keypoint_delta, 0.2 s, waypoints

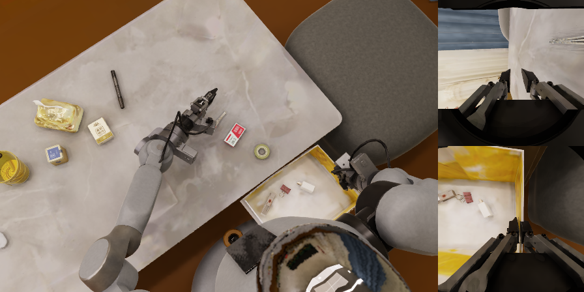R 383 1347 256, -19 93 31, 78 -5 62, 5. L -15 1235 487, 56 30 77, -18 95 -24, 26. Camera 1300, 0 97 25, 100 0 0

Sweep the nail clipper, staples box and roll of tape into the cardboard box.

R501501500503499503495500496 L501507500500504500501496502
